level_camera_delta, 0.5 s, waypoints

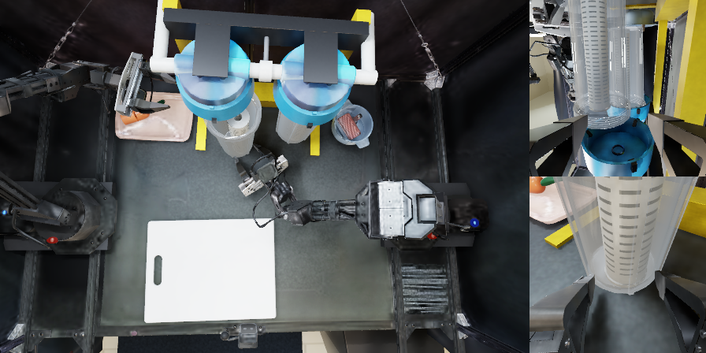R -11 828 188, -55 32 77, 81 -1 59, 61. L -198 674 297, 98 0 -22, 22 -1 98, 60. Camera 856, 5 99 14, 100 -5 0

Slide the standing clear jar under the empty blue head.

R481498528499501501500 L500500500500500500501
